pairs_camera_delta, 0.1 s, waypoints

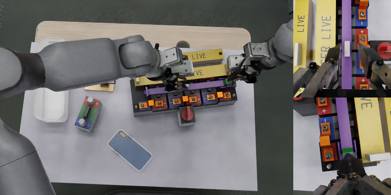R 262 -56 1168, -34 29 90, -12 -96 26, 0. L 118 -45 1135, 50 18 85, 11 96 -27, 27. Camera 1230, 0 -26 -97

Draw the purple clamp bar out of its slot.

R: position x=+9 y=-1 z=+0 rotation rx=-0.1 ry=-0.3 rz=+0.3 | L: position x=+0 y=+2 z=+10 rotation rx=+0.0 ry=+0.1 rz=-0.1 grip=-1
